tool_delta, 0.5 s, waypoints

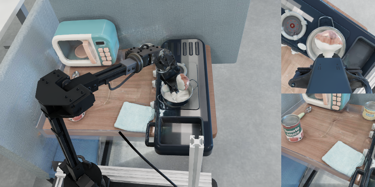R 9 615 488, 19 98 8, 45 -1 -89, 14. Camera 744, -10 79 60, 99 13 0

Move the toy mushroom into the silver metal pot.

R501494496501500498493
